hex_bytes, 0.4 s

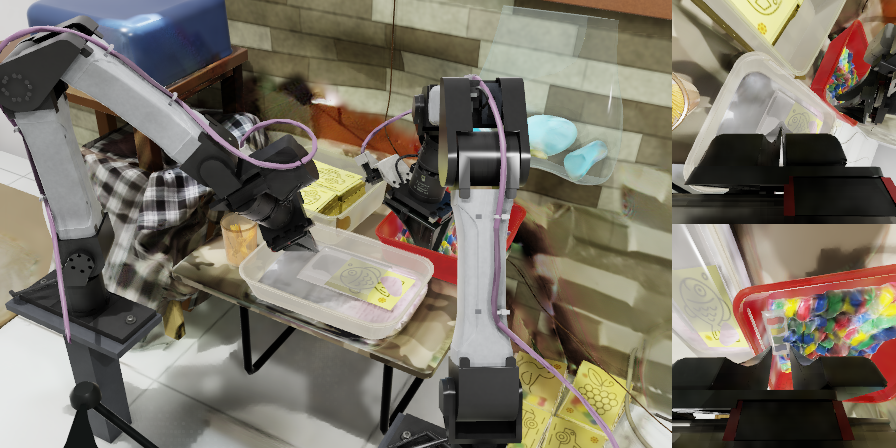R 158 678 958, -21 98 6, 61 8 79, 27. L -29 655 934, 42 67 61, 84 -54 1, 0. Camera 721, 1 55 83, 100 -1 0

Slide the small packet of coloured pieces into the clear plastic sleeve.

8427236118077657CCBF17B37B98687FE7FD7F8FFF
